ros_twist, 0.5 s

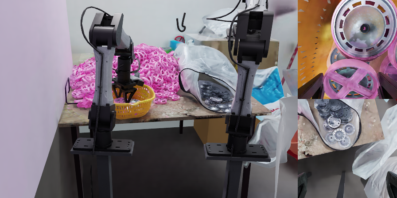R 274 -280 306, 44 -1 -90, -1 -100 1, 98. L 333 207 53, 5 7 -100, -70 -71 -8, 64. Camera -869 18 554, 92 6 -38, 6 -100 1

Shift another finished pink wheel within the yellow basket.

right_twist: {linear: {x: 0.000, y: 0.000, z: 0.000}, angular: {x: 0.00, y: 0.00, z: 0.00}}
right_gripper: {position: 0.098}
left_twist: {linear: {x: 0.032, y: -0.110, z: 0.026}, angular: {x: -0.18, y: -0.21, z: -0.32}}
left_gripper: {position: 0.058}
